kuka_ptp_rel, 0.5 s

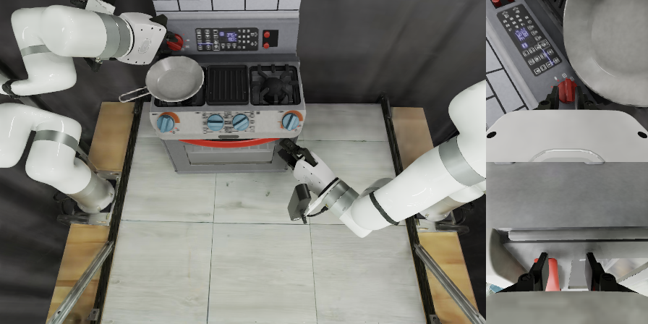R joints 43 5 -23 33 -112 75 67, 77 -48 227, 73 68 -4, -3 -2 -100, 44. L joints 0 -55 17 37 51 61 -133, 255 253 421, 63 -38 -68, -45 54 -72, 24. Camera -327 63 984, 43 0 -90, 2 -100 1

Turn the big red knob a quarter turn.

R: PTP_REL {A1 -0.04, A2 0.29, A3 -0.03, A4 0.17, A5 0.37, A6 0.02, A7 -0.17}
R: GRIP(44.0)
L: PTP_REL {A1 0.17, A2 0.90, A3 1.09, A4 -0.43, A5 0.87, A6 -1.71, A7 -0.34}
L: GRIP(23.8)
